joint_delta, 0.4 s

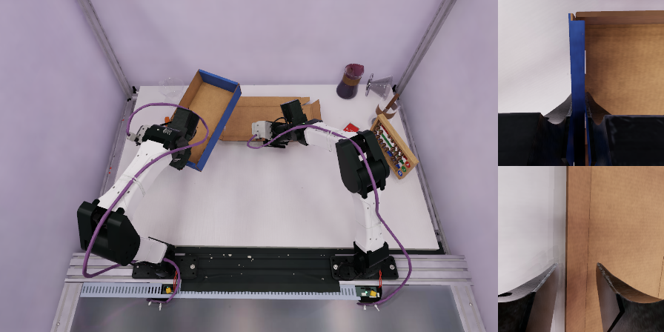R joints 26 124 85 -11 -25 -66, 469 -32 34, 33 65 -68, 89 2 45, 39. L joints -19 79 71 -64 -30 -83, 295 266 167, 42 41 -81, 88 -42 24, 8. Camera -179 25 966, 49 2 -87, 1 -100 -2

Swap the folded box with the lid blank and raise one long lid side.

R503516509510517516501 L500500500500500500492
